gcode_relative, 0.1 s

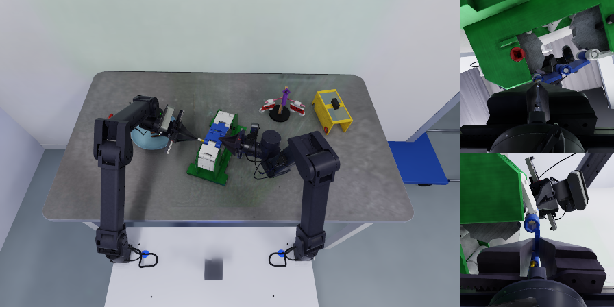R 372 -26 143, 34 94 0, 5 -1 100, 6. L 378 75 139, -25 -94 -22, 89 -32 34, 0. Camera -166 -34 928, 52 -2 -85, -1 -100 2

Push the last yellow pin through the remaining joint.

T1 G91 G1 X0.0 Y0.0 Z0.0 A0.0 B0.0 C0.0 S0.0
T2 G91 G1 X-1.2 Y-2.4 Z0.0
